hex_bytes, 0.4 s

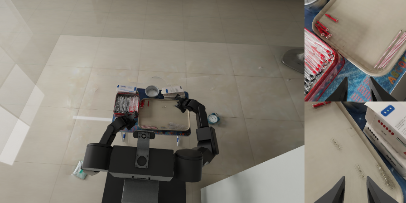R 206 1170 693, -50 73 46, 58 -12 81, 29. L -111 1159 555, 47 73 50, 59 16 -79, 29. Camera 1248, 1 85 52, 100 -1 0

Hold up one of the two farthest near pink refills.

7D688D913A9D6C15BCB408988DD9175C26A1A54B4B
